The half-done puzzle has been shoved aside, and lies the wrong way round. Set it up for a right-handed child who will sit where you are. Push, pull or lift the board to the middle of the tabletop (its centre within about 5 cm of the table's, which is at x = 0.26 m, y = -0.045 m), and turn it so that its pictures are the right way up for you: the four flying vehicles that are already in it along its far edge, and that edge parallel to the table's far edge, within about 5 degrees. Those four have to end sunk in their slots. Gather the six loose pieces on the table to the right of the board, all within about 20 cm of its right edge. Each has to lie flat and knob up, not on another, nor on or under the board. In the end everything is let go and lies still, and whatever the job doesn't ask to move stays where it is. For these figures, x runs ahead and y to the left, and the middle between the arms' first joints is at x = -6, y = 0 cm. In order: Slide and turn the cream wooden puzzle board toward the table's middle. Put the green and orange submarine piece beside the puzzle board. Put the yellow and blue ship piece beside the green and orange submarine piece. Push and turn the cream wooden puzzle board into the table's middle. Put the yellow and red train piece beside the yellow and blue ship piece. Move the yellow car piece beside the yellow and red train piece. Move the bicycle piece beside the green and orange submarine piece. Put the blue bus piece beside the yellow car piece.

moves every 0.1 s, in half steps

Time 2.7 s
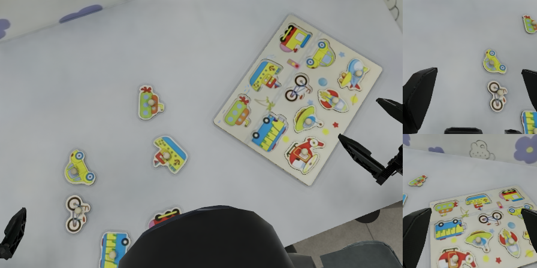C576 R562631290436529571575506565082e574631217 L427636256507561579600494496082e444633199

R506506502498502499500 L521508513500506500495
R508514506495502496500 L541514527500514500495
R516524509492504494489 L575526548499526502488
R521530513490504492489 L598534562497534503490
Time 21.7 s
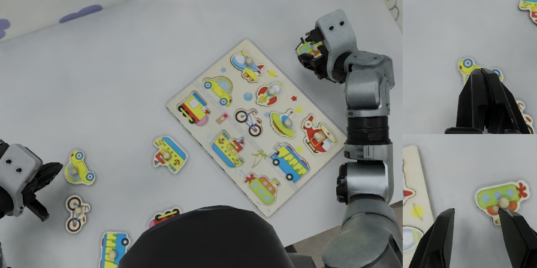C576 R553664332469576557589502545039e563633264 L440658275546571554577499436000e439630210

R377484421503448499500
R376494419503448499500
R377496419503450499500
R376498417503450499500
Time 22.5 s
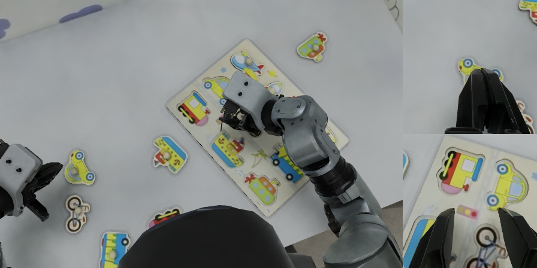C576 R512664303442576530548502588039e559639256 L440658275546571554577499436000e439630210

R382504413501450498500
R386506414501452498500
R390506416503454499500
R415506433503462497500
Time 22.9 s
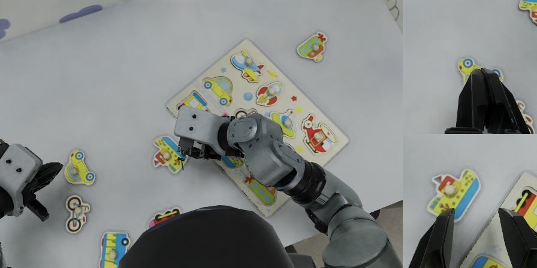C576 R492664288436576512521502598039e552640258 L440658275546571554577499436000e439630210

R436506450502472496500
R467504476501486498500
R482502491
R496500500
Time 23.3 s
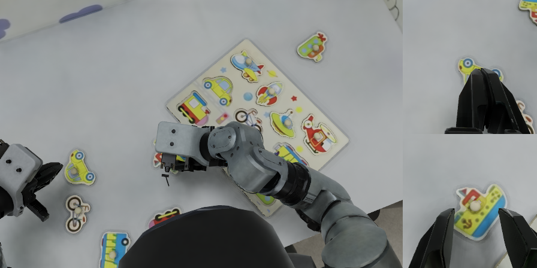C576 R487665284437577506513503599039e548640260 L440658275546571554577499436000e439630210

R495498502
R495496502
R495496502
R497496503
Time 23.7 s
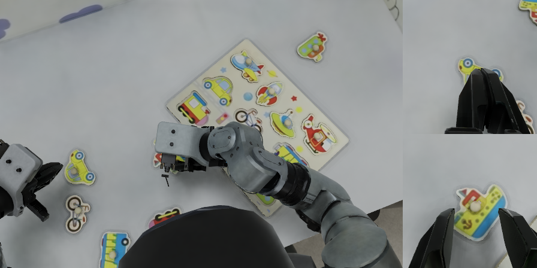C576 R487665284437577506513502599039e548640260 L440658275546571554577499436000e439630210

R497498501
hold
hold
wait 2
R494514500
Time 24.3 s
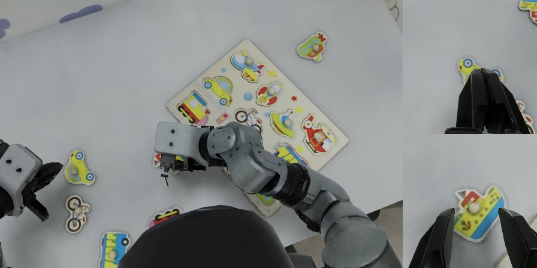C576 R486665284436577507513502599039e548640259 L440658275546571554577499436000e439630210

R488530502
R488542502501500498492
R490546503503500499492
R493538501502498501494
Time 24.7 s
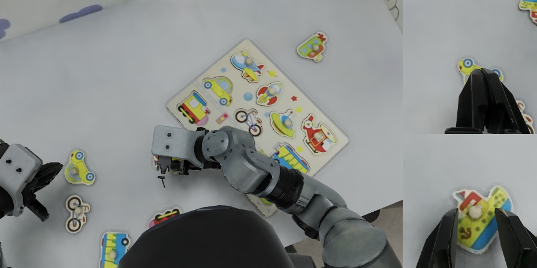C576 R484672284437577507513501599032e547642257 L440658275546571554577499436000e439630210

R494528500
R496514500500500500469
R496506498498500499470
R501504498498500499483
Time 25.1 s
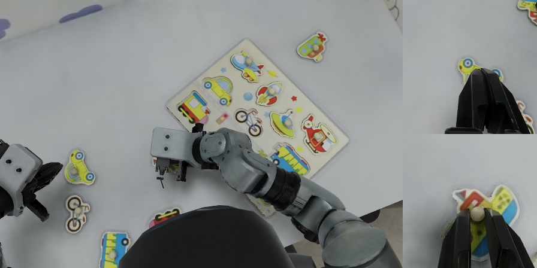C576 R483674284436577508512500599012e547642256 L440658275546571554577499436000e439630210

R503504497498500499489
R502504496498500499489
R502504496498500499489
R503490497
R503476497
R501460498
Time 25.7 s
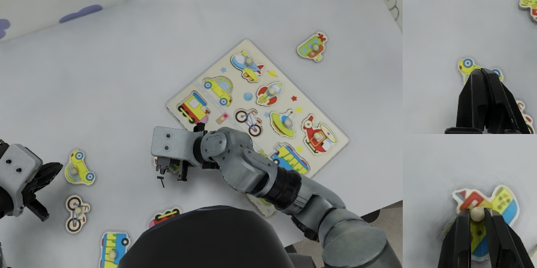C576 R484672284437577507513501599012e547642257 L440658275546571554577499436000e439630210

R496450498
R498466499
R501484498
R500494500
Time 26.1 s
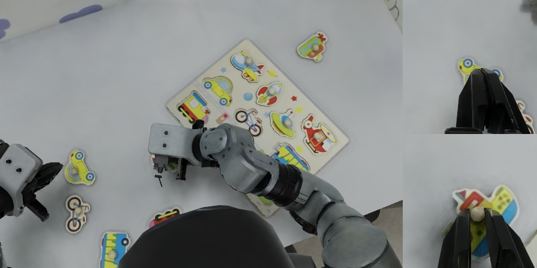C576 R484668284437577507512501599012e546641259 L440658275546571554577499436000e439630210

R499496502
R499496502
R499496502
R499496502
R499496502
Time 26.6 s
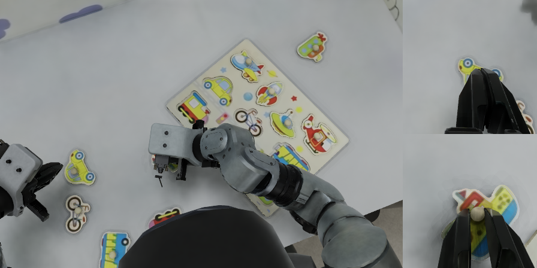C576 R484667284436577507512501599012e546641259 L440658275546571554577499436000e439630210

hold
hold
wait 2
R518492509500506500490
R535486519500510500490
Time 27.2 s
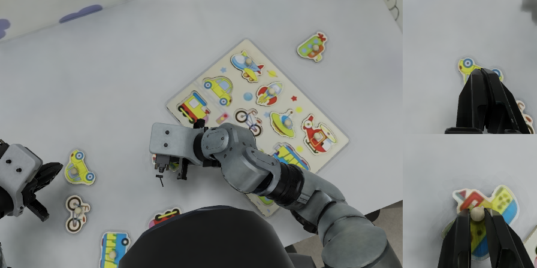C576 R485666285437577508513500599012e548640259 L440658275546571554577499436000e439630210

R575482539500522500490
R602482553497530501490
R623484564499538502490
R626486567498538504490
